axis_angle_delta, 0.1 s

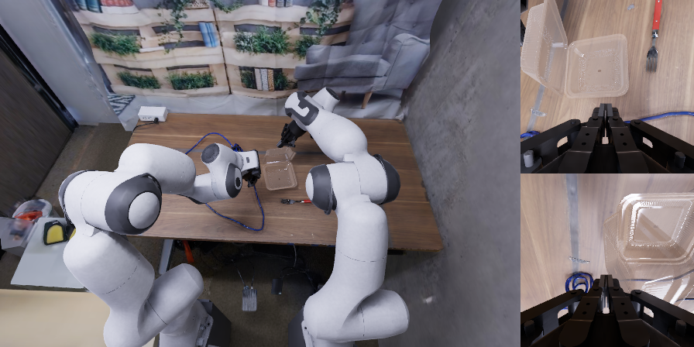R 697 -79 155, -4 53 -85, -99 -16 -5, 1. L 527 22 151, 32 -41 -85, -95 -18 -27, 1. Camera -92 -20 1096, 55 2 -83, 4 -100 -1

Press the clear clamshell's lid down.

right position: -3.6 -0.7 -0.4; rotation: -1.00 0.00 -0.08 6.5; gripper: 0.0
left position: -2.0 3.3 1.7; rotation: -0.82 0.49 -0.30 6.0; gripper: 0.0
